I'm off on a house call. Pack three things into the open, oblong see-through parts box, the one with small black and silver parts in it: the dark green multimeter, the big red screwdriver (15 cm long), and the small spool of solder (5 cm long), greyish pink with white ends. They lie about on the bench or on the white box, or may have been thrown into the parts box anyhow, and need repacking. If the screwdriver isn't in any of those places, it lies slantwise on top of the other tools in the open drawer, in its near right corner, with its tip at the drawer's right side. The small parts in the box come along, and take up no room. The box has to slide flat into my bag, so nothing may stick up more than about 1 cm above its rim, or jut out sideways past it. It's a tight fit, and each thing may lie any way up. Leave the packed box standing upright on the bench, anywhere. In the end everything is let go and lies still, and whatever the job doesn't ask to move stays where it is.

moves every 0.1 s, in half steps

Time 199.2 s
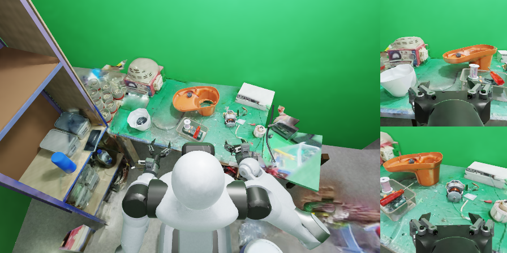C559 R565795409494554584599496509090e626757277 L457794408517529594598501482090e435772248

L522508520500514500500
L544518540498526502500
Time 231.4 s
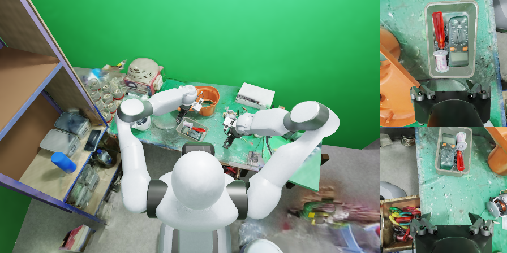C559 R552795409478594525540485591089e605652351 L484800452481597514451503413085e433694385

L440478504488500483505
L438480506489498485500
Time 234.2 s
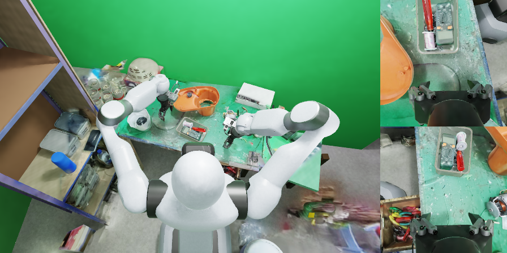C559 R552795409478594525540485591089e605652351 L463794453500600501451501413089e416691378

hold
hold
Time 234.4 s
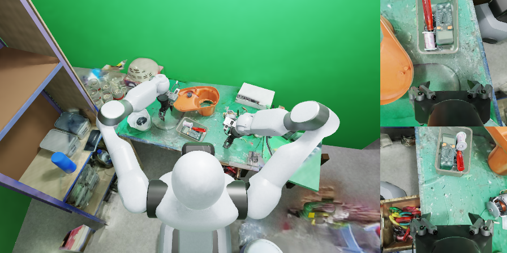C559 R552795409478594525540485591089e605652351 L463794453500600501451501413089e416691378

hold
hold
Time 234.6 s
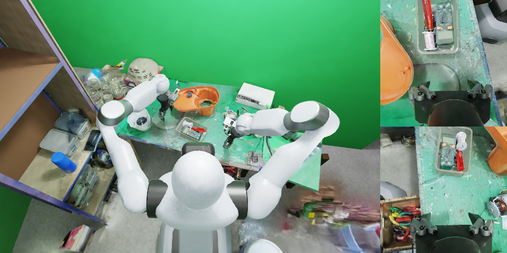C559 R552795409478594525540485591089e605652351 L463794453500600501451501413089e416691378

done
